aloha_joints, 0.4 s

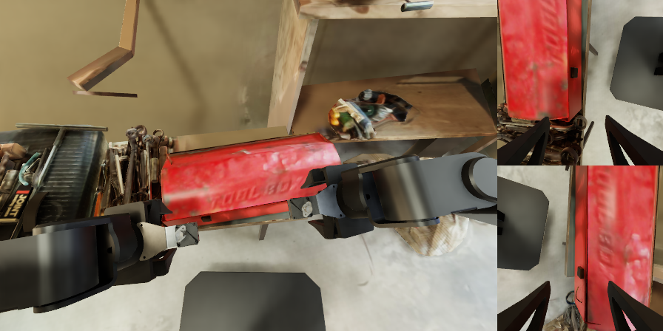R joints -40 46 70 -133 -37 24 71, 359 -89 987, 23 38 -89, 93 18 32, 59. L joints 35 -62 -88 146 18 8 -70, 306 162 983, 38 -25 -89, -92 -18 -34, 59. Torso joints 20. Base. Camera 217 24 1367, 50 0 -87, 1 -100 0
[0.612, -1.077, -1.528, 2.553, 0.306, 0.137, -1.227, 0.59, -0.705, 0.808, 1.221, -2.313, -0.644, 0.427, 1.239, 0.59, 0.020, 0.000, 0.000, 0.000]

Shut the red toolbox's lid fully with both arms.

[0.584, -1.109, -1.531, 2.588, 0.274, 0.147, -1.214, 0.60, -0.708, 0.868, 1.206, -2.358, -0.653, 0.429, 1.210, 0.60, 0.017, 0.000, 0.000, 0.000]
